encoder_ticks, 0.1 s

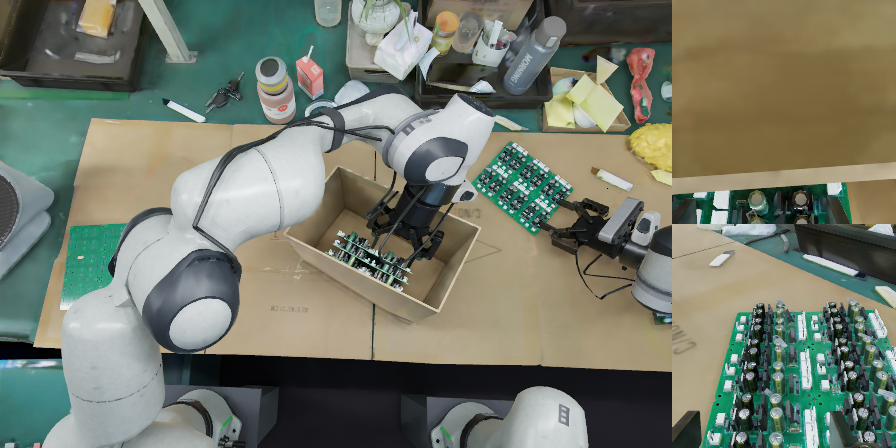R joints 78 -62 -121 -125 16 148 -118, 518 -512 51, 57 65 -50, 75 -66 -1, 78. L joints -7 45 -51 -82 16 81 -33, 364 -100 194, -52 26 -82, -45 -89 0, 79. Camera 164 7 1073, 28 1 -96, 4 -100 0
2939,1345,668,625,2225,3735,704,78,1968,2563,1473,1109,2227,2965,1669,79

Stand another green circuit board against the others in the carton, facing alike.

2961,1322,649,642,2220,3746,694,78,1967,2571,1475,1113,2226,2964,1673,78
